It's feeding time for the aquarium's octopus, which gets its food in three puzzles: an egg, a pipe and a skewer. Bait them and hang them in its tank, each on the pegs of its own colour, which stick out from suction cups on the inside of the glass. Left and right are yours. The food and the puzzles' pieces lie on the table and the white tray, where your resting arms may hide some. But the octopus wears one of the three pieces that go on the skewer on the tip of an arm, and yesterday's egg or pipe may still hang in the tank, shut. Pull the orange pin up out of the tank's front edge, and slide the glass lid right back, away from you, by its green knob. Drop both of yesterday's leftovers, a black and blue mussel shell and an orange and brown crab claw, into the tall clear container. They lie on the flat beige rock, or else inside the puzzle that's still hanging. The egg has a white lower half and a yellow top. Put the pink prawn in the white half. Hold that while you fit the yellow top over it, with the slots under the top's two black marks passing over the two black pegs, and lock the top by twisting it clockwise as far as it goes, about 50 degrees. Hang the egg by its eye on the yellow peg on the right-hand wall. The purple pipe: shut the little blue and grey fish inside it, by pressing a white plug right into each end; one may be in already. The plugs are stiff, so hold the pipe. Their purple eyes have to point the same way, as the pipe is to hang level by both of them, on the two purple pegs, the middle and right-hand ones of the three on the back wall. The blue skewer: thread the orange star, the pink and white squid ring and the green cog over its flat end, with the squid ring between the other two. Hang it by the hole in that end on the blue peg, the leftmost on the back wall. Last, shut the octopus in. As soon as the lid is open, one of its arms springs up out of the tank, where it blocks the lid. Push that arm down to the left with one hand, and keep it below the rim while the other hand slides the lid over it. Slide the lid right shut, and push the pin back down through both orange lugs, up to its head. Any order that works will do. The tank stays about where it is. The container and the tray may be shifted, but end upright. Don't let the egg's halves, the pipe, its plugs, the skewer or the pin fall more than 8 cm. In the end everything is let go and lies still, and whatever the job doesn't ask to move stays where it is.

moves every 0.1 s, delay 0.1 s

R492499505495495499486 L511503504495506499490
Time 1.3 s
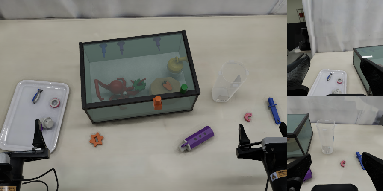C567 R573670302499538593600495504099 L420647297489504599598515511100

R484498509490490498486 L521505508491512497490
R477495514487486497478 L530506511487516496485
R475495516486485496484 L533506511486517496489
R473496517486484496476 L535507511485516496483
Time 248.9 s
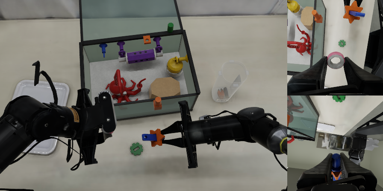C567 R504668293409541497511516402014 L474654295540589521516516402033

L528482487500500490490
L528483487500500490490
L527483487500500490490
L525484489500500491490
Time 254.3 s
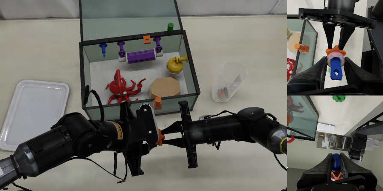C567 R504668293409541497511516402014 L500660291555581520518512402033

L500500500500501500510
hold
hold
hold
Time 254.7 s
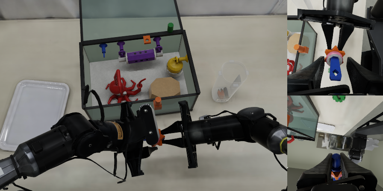C567 R504668293409541497511516402014 L500660291556581519517512402044

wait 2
L491488497
L483476494
L479469493
L478474494499498501500
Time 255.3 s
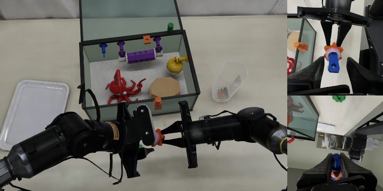C567 R504668293409541497511516402014 L497658289555582517516510402044

L477484496498496504500
R508498506500504501490 L481507498495494508513
R515496512499508501490 L486524501494492510513
R520495516498511502490 L489534502494491511506
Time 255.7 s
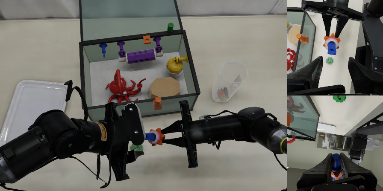C567 R505668294409541498509516402014 L491655287550585516520507402053

R517494517497512502490 L490543502493491512508
R512495517495511501490 L491545502493491512508
R508496519494511501490 L492544503494491512505
R502495527499510498490 L493544503495491512500
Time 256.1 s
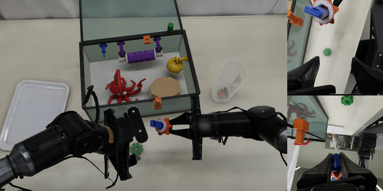C567 R510667300409541507497512401014 L488668287537592511530500405063

R498495535504509495490 L493544504495491512500
R496497538506508493490 L494542504495492512500
R497500525504505495490 L495542505495491512500
R499501512501503497490 L496541506495490512500
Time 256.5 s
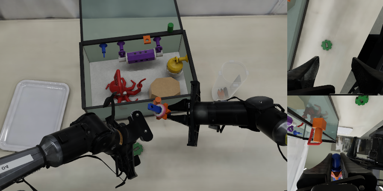C567 R509665310412544517489516402014 L486683288523597506540496408064

R500502504 L497537507496490511500
R501502502 L502529510498493509500
R501502502 L507521512500496507500
R501502502 L509515513501498505500
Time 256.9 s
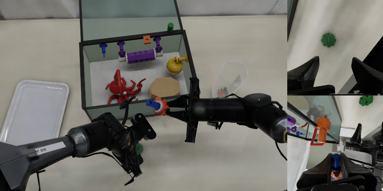C567 R508665312412545518488516402014 L484696289509600501550496414064

R501501502 L508512511501499504500
L506509509501500504500
L505507508501500503500
L504506507501500503500
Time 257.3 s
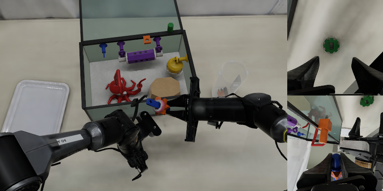C567 R508665312413545519488516402014 L486701292505600500552498415064

L504505506501500503500
L504505506501500503500
L503505505501501503500
L502503503501501503500
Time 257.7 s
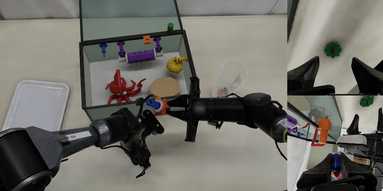C567 R508665312413545519488517402014 L488703294502600500553499416064

L501500502
L500498502
L500498502
L500498501
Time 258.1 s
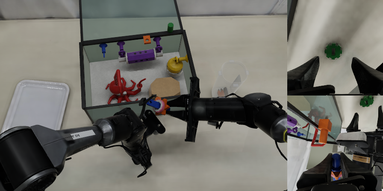C567 R508665312413545519488517402014 L488704294501600500554499416064

L500498502
hold
hold
hold
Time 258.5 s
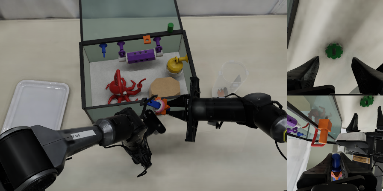C567 R508665312413545519488517402014 L488704295500600500553500415064

hold
hold
L500509500
L500519500500499499500
L500524500
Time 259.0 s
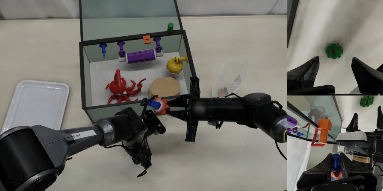C567 R508665312413545519488517402014 L488705294500600500553501415064

L500526500
L499522499
L498518499
L498512499
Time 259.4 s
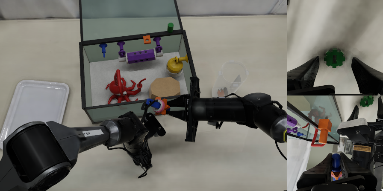C567 R508665312413545519488517402014 L488712295500600501553501415064

L498507499
L498504499
L497503498
L497503498
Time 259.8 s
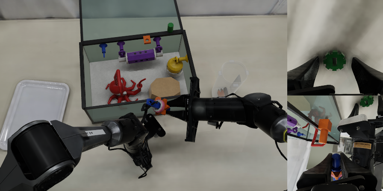C567 R508665312413545519488517402014 L488713295500600501553501415064

L497503498
L498502499499499500460
L499501500499499500460
L500501500500499500460
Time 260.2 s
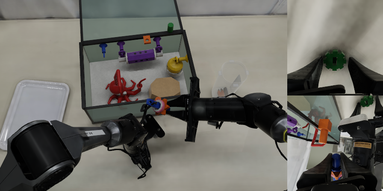C567 R508665312413545519488517402014 L488714295500600501553501415046

L500501499500499500460
L500501499500499500460
L499501499500499500460
hold
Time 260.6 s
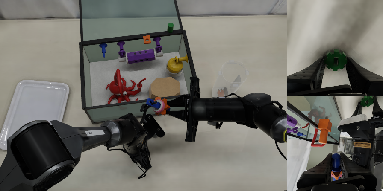C567 R508665312413545519488517402014 L488714295500600501553501415041

hold
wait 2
L499491500
L499481499
L499472499
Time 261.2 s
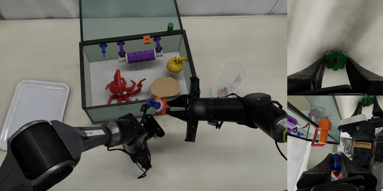C567 R508665312413545519488517402014 L488713295500600501553501415041

L499466500
L501473501
L503482502
L504489503
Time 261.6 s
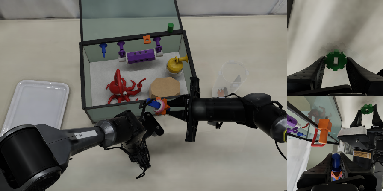C567 R508665312413545519488517402014 L487707294499600500554500416041

L504491503
L504491503
L504491503
L504493503
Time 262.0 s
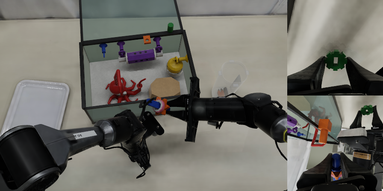C567 R508665312413545519488517402014 L487706294499600500554500416041

L502495502
L501498501
hold
hold
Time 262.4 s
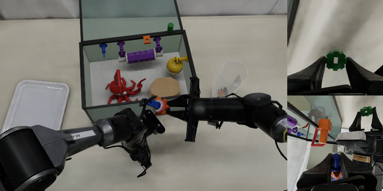C567 R508665312413545519488517402014 L488704295500600501554501416041

hold
L497496500498493498490
L494491501497486496490
L492488500495480495490
L489488499494478495490
L488488497493477495490
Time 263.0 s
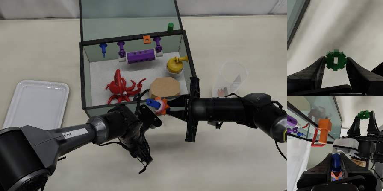C567 R508665312413545519488517402014 L487701296506600500565496424041

L489487497493477494490
L490482499493477493490
L492478500494478492490
L494468502494480490490
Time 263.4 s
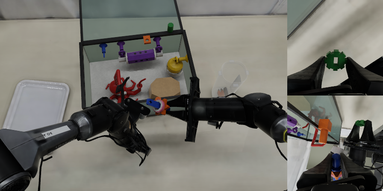C567 R508665312413545519488517402014 L485694296514599497581487443041

L496460503495481488490
L499450505496484486490
L503442507497486484490
L506437510499490483490
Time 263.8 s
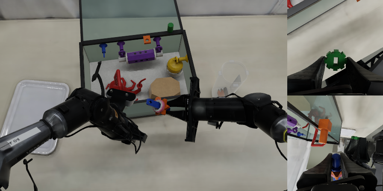C567 R508665312413545519488517402014 L483680298528596498588473462041

L507436511500492482490
L510437512501494482490
L512438513501495482490
L519442517500495482490
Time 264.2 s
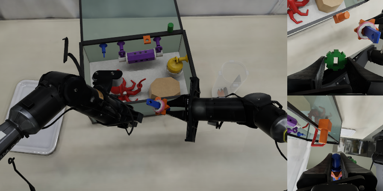C567 R508665312413545519488517402014 L486659303546589502585456470041

L523447520498495483490
L520470514498496488490
L515492508497498494490
L510508504497499498490
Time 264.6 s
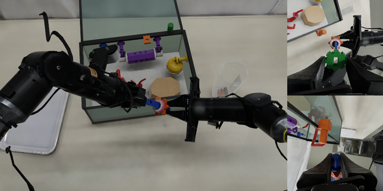C567 R508665312413545519488517402014 L492642308560579506578443473041

L509511504
L510510504
L510511503
L508511503
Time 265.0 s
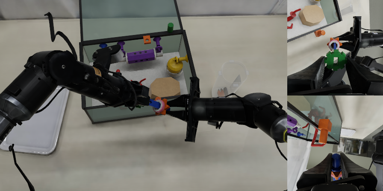C567 R508665312413545519488517402014 L493644309561579506577442474041

L505510502
L504508502
L503507502
L503507502
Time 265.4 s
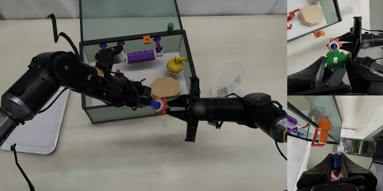C567 R508665312413545519488517402014 L494645309561579506577442475041

L503507501
L503506501
L502504500
hold
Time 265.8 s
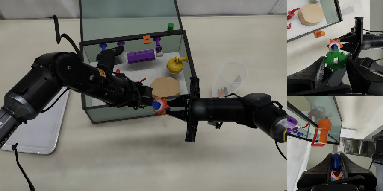C567 R508665312413545519488517402014 L495646309561579505577441476041

hold
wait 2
L501501500
L502502500501499499490
L503503501
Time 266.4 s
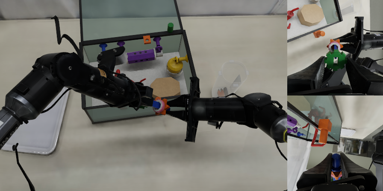C567 R508665312413545519488517402014 L495647309561579505577441476041

L503503501
hold
hold
hold
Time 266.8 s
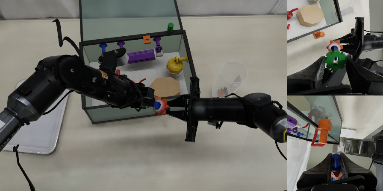C567 R508665312413545519488517402014 L496647309562578506577441476041

hold
L502502500
L503504500
L504506500
L505506501
L505506501
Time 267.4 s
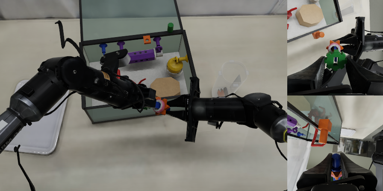C567 R508665312413545519488517402014 L497649309562578506577441476041

L505507501
L506507500
L506507500
L504504501
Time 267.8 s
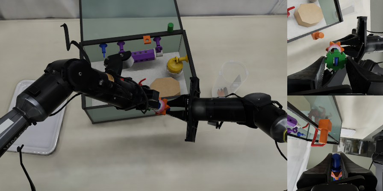C567 R508665312413545519488517402014 L499651310562578506577441476041

L502502501
hold
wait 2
L506507500
L512515501
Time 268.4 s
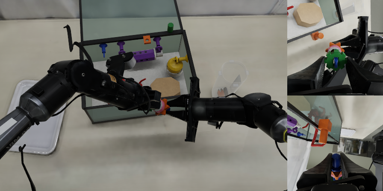C567 R508665312413545519488517402014 L500652310562578506577441476041

L510513501
L505507500
L501502500500500499514
L500500500500500499512
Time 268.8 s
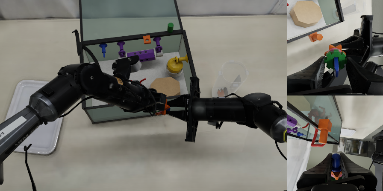C567 R508665312413545519488517402014 L503656310562578506577441476041

L500500500500500500510
hold
hold
hold
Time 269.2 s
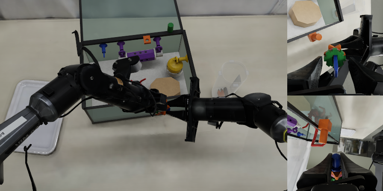C567 R508665312413545519488517402014 L503656310562578506577440476052

hold
hold
L490488500
L480476499
L477471498
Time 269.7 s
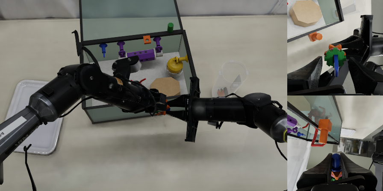C567 R508665312413545519488517402014 L502655310562578506577441476052

L478469497499497500500
L480471497497493500500
L484478498494487501493
L488484498491483501493
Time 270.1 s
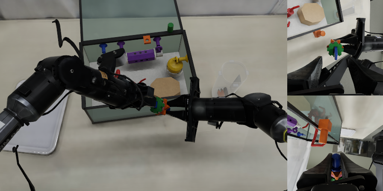C567 R508665312413545519488517402014 L495647309562578507578440482051

R498500501501501498490 L491490498490481502492
R496500502502502496490 L493492499489480501495
R494499503503503495490 L494493499489480501493
R494497504504504494490 L495494499490480501495
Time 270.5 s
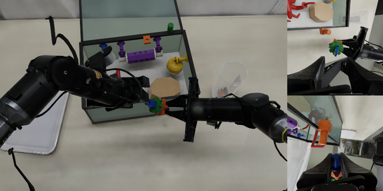C567 R508666313414548520487517402014 L492645309558581510580441508041

R494495504505504494490 L496495500490480501495
R495494504505504494490 L496495501490480500500
R495494505505504494490 L496496502491479500500
R495495505505505494490 L496496502491479500500
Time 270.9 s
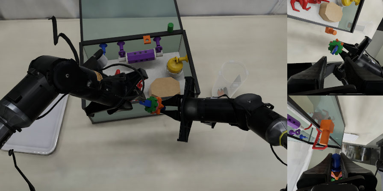C567 R505666314419553525485522404014 L491645309554583512576445535035

R495494505505505494490 L496496502492479499500
R495494505505505494490 L497496503492478499500
R495494505505504494490 L497496504493478499500
R495494505505504494490 L496498503492478499500
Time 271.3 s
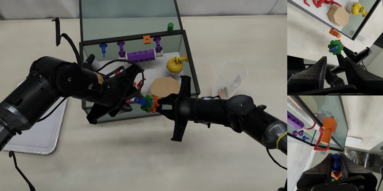C567 R503666315424558530482526405014 L490646310551585515565451558035

R498494504504503497490 L496498504493478498500
R500494503503502499490 L496498503493478498500
R501493502503501500490 L496499503493478498500
R500493501 L496500502492478499500
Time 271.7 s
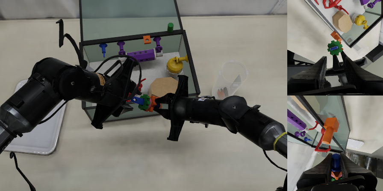C567 R502666315427560533481529406014 L489646311548586519547457577035

R500493501 L495501502492478499500
R500493501 L495501502493478498500
R501495501 L496500502496485499500
R500497501 L497499501499492499500
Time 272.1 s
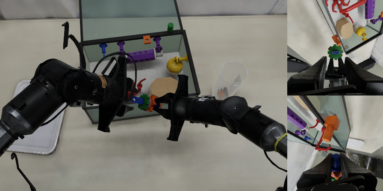C567 R502665315427559534481530406014 L488647312544587522525465590035

L498498500
L499498500
L499498499
L499498499
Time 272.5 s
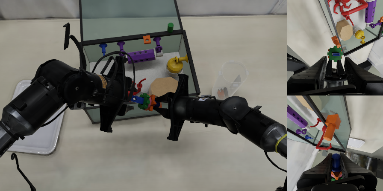C567 R502665315427559534481531407014 L488647312543587523521466592035

L499498499
L499499500
hold
hold
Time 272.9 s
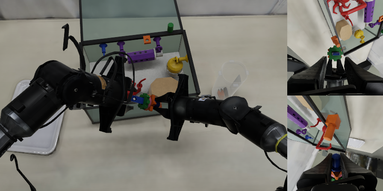C567 R502665315427559534481531407014 L488647312543587524521465591035

hold
L503506502499501500500
L505511504
L505512504
L506515505
L506514504
L507514503497501500500
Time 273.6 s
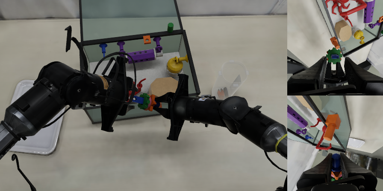C567 R502665315427559534481531407014 L489649313543587525521464591035

L506512501497501500500
L506511501
L506511501
L507512501
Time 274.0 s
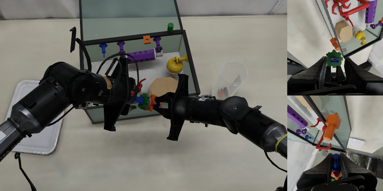C567 R502665315427559534481531407014 L490652314543587524522465591035

L506510501
L505508500
L504506499
L503505499
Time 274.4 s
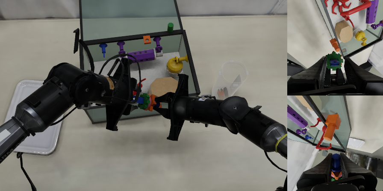C567 R502665315427559534481531407014 L490653315543587524522465591035

L503505499
L503505499498501500466
L502504499498500500466
L501502499499500500481
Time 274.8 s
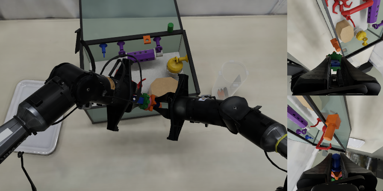C567 R502665316427559534481531407014 L491654315543587523522465591018

L501501500499500500485
L501501500500500500486
L501501500500500500486
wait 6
R500500500500500500518
R500500500500500500518
R500500500500500500514
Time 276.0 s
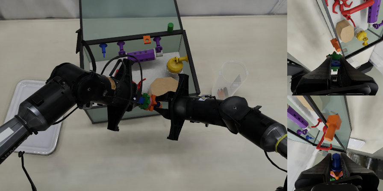C567 R502665316427559535481531407024 L491655315543588522523466591015

L498497500
L498496501
L498497501
L499497501
L499497501
L499497501
R512492494 L499497500
R523483489 L499498500
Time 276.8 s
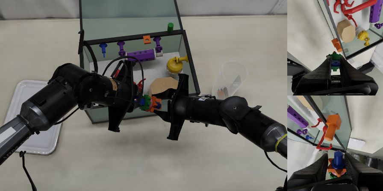C567 R502664316427559535481531407032 L492655314543588522523466591015

R524485487500500499500
R521494494503496494500
R517501502506492491500
R512503509508491490500 L497502515504502502490
